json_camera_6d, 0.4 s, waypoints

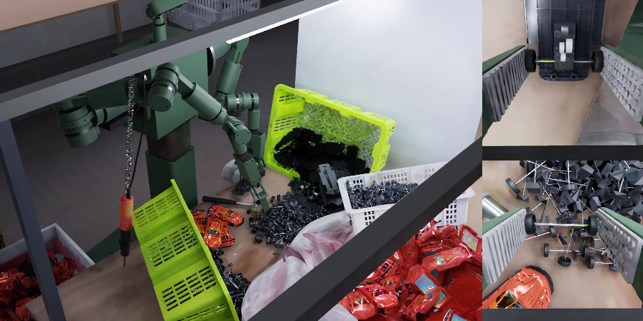R 73 154 1922, 31 79 53, 42 38 -82, 59. L 34 77 2134, -4 86 50, -88 -27 39, 59. Camera 1292, 0 -83 -56
{"right": {"position": [0.073, 0.154, 1.922], "rotation": [0.850, -0.481, 0.215, 0.423, 0.381, -0.822], "gripper": 0.059}, "left": {"position": [0.034, 0.077, 2.134], "rotation": [-0.478, 0.424, -0.770, -0.877, -0.273, 0.395], "gripper": 0.059}}

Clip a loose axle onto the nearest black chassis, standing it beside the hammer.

{"right": {"position": [0.068, 0.152, 1.932], "rotation": [0.832, -0.500, 0.241, 0.463, 0.386, -0.798], "gripper": 0.048}, "left": {"position": [0.034, 0.077, 2.134], "rotation": [-0.481, 0.422, -0.768, -0.876, -0.274, 0.397], "gripper": 0.044}}
